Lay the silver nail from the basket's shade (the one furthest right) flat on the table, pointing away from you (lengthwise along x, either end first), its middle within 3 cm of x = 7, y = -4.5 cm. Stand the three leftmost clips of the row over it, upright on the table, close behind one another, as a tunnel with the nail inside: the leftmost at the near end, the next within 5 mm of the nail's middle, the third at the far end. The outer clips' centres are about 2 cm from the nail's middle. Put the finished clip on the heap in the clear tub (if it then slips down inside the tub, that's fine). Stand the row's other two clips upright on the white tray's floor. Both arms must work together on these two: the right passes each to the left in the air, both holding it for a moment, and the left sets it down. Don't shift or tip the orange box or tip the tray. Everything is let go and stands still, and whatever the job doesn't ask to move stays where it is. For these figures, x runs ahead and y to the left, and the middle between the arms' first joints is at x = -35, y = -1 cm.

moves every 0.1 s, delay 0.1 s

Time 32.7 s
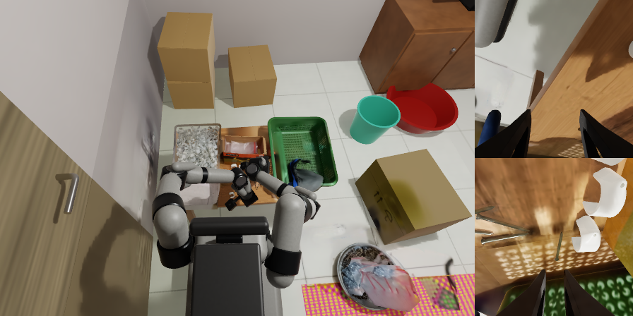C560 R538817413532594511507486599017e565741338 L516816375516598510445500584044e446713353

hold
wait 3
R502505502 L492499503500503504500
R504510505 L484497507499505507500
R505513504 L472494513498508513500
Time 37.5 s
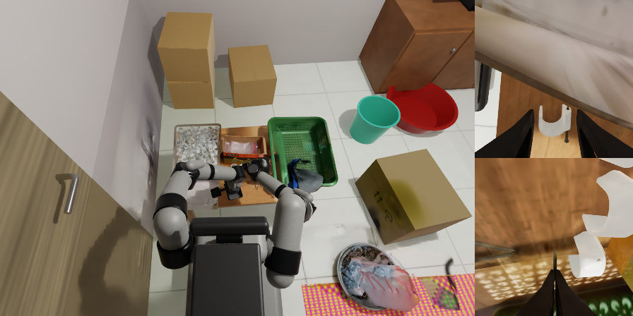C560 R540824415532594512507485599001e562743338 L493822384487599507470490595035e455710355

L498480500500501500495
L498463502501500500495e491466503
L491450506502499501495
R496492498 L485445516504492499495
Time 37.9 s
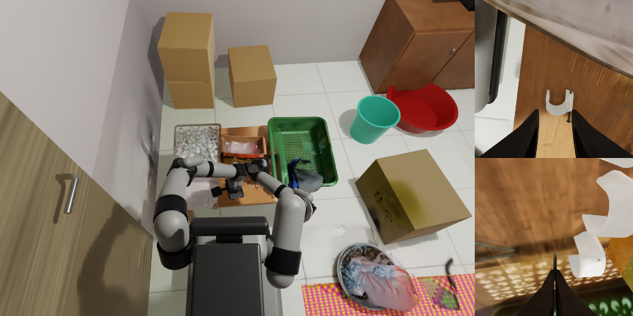C560 R540824415532594512507485599001e562743338 L495814381489599505471492595028e453704355

R494483497 L481446522505484497495
R486472496500493499500 L476461532507475496500
R482462502502486499500 L473476534508470494500
R479465505502477499500 L475490532507468493500
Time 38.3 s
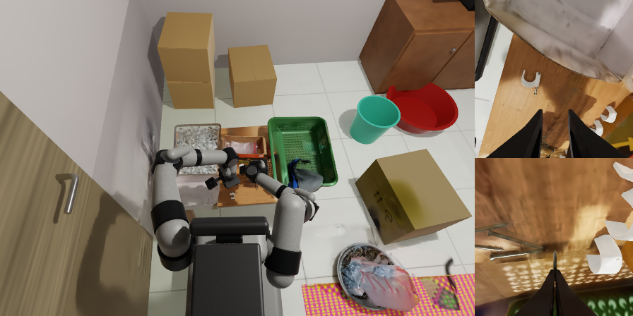C560 R536820411530595510501489599001e565741338 L489796389493599508448489585023e444691354

R480475504501471497500e518475504 L475496532507468493500
R479484500500468497500e515476504 L479499532507468493500
R477486500501468498500 L479500529506469493500
R477485503502468498500 L477500530506469493500
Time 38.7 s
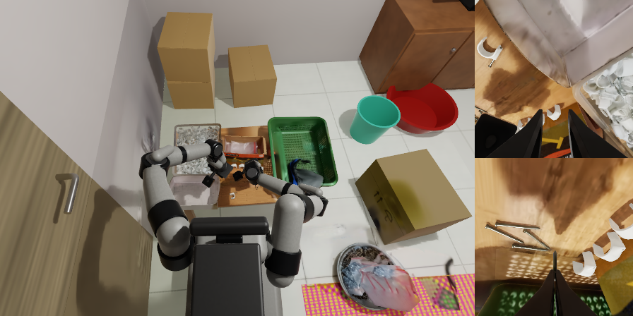C560 R526814408525594521456492589001e571733339 L480794403499599516413491548023e434691351

R476487502501468498500 L476500530506468493500
R476489501501468498500 L477503528505472494500
R476490501501468498500 L477506526504477495500
R476490501501468498500 L479508523503483497500
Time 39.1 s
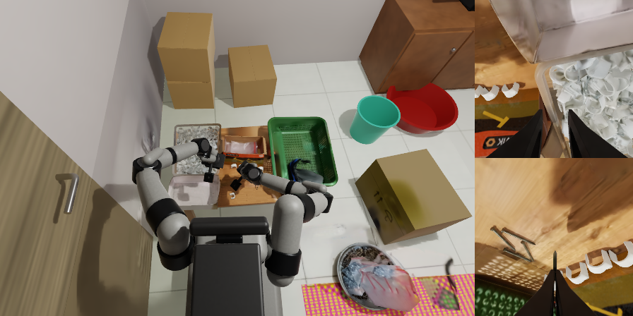C560 R517813406517595527424495565001e574728340 L472795413501597523401497515023e429694350

R476490502501468498500 L481510520502487498500
R477492502501468498500 L484513517501492499500
R475492501501467498500 L485515516501495499500
R475497501501471499500 L491515514
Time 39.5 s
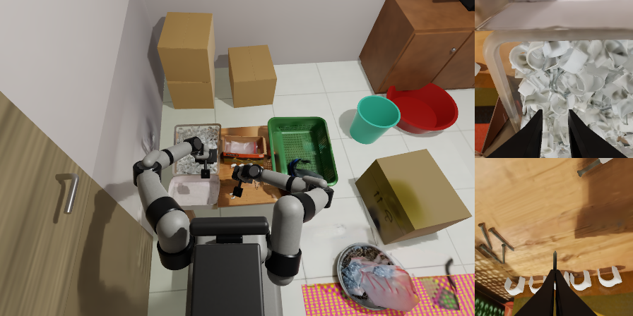C560 R509813403506595529403498525001e573724343 L463800421499596526400499498023e429698350

R478502503502475499500 L491514512
R487510504502486499500 L495509507
R493515504502495500500 L498505504
R496510505e494512499 L502501502
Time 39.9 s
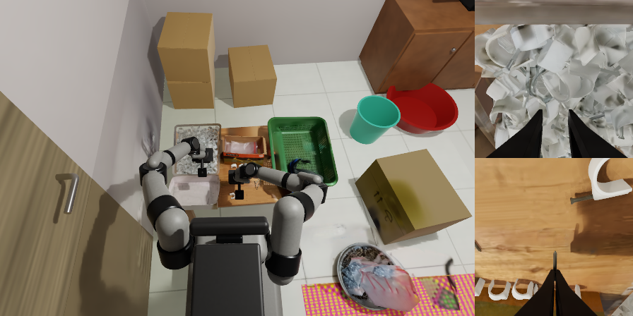C560 R503817402499596530400500498001e568723346 L459805425499596527400500497023e432703351

R496504504e497509498 L502499502
R496496506 L501498501
R496493508 L501498501
R498492509503499500500
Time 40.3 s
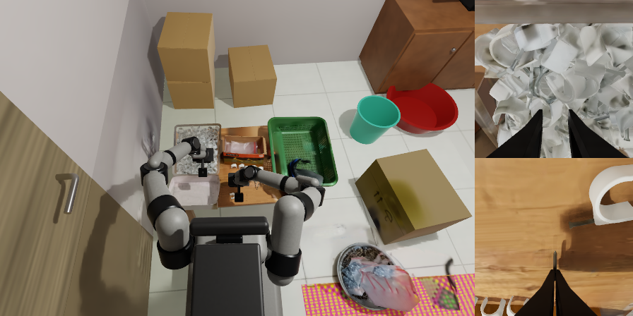C560 R502821400498596529400499498001e567727345 L459805425499596527400500497023e432703352

R498492509503499500500
R498492509
R498492509
R498494507
R498496504
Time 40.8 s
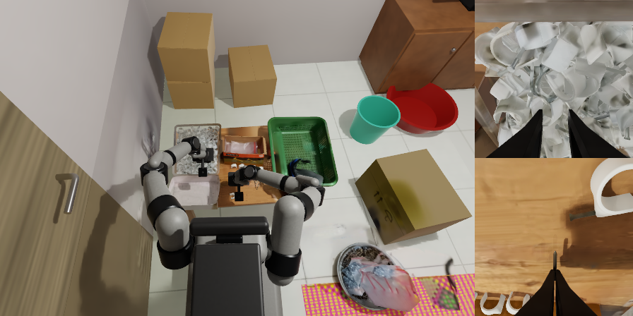C560 R502820402499595530400499497001e567727345 L459805425500596527400500497023e432703352

R499498502
hold
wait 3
R500502501 L503493495498505500522
R500505502 L506485491497510501522
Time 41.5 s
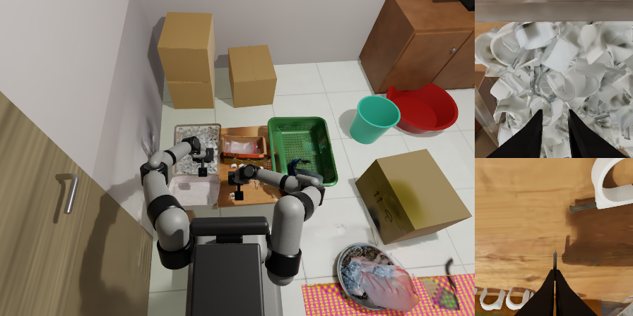C560 R502820403498595531400499497001e567726345 L460805424500597525400500499031e432702352

R500508501 L513475482495518501513
R501509500 L516469477494523502500
R500509497 L516476473494523502500
R500508498 L518483471495522502500
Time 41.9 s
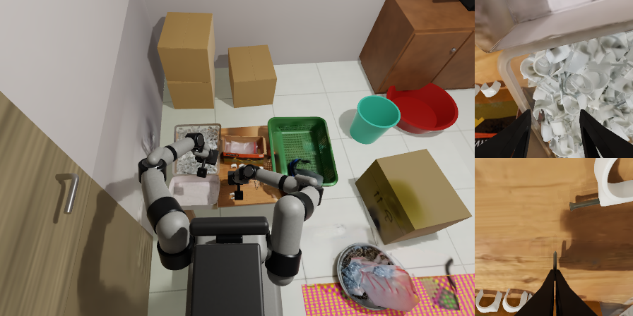C560 R502822404498595532400499497001e566727345 L468795416505598517404500529044e432696351

R500505498 L516491473495518502500
R501504498 L513495478496514501500
R501502498 L506497488498508501500
R501502498 L504499491498505500500
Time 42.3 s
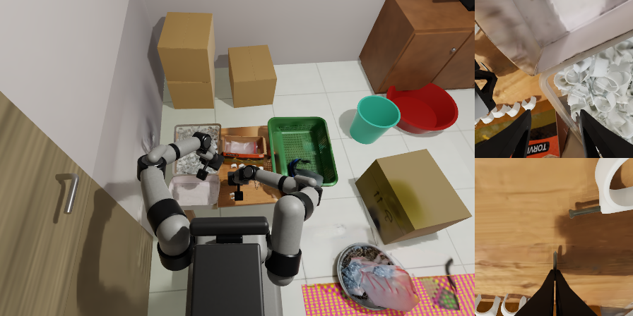C560 R501822404498595532400499497001e565728345 L474792407506599511412500547044e433692351

R501502498 L500500496
R501502498 L499500497
R501502499 L499501498
L498501498
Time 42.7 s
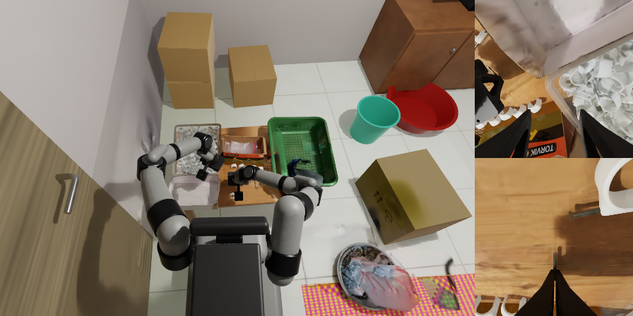C560 R501823403498595531400499497001e565728345 L474792407506599510413500549044e433691351

L498501498
L498501498
L498501499
L499500499
hold
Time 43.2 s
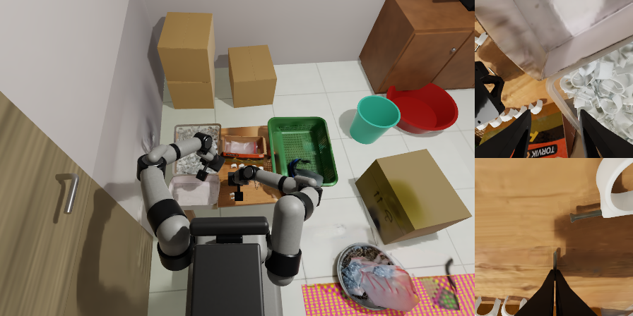C560 R502823403498595531400499497001e565728345 L474792406506599510413501549044e433691351

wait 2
R500500500500501500540
R500500500500501500540
R502490500501500499534
R503480501501500499514
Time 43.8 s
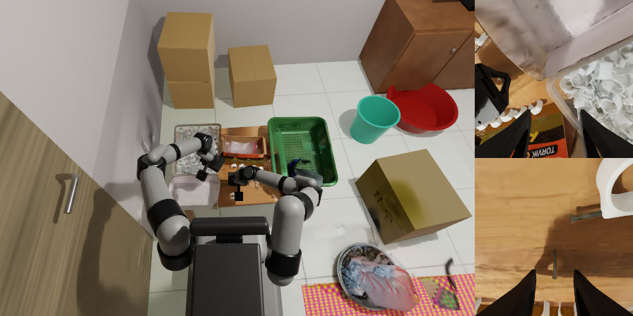C560 R502823403498595531400499497039e566728345 L474792406506599510413500549044e433691351

R518476507506503499505 L505502494500505501500
R535477512510506499500 L510504489499510501500
R554482513513509497500 L519508479498519502500
R561481515515510497500 L526509473498526503500
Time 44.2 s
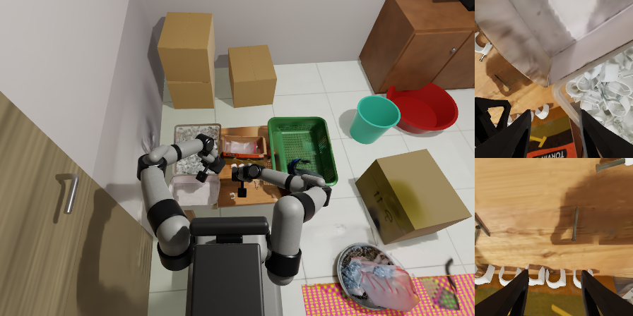C560 R510814407500591541400499503047e573723343 L476794403505600508418499557044e434691351

R555483515514509498500 L532511466497530503500
R549485514512508498500 L533510467497531502500
R528501511507504499500 L531516468497531503500
R509515508e497514498 L531522468497531503500
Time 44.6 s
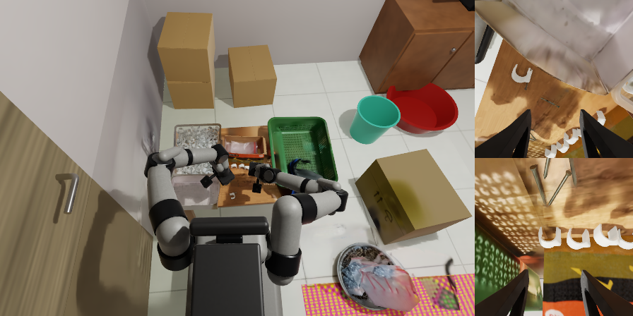C560 R532808415509582557401500516047e582718337 L488799389502600502453499588044e441694353

R499519505e493517501 L525531476498522501500
R496515502 L519539484499513500500
R497509502 L507536493499505500500
R498506503 L502529496
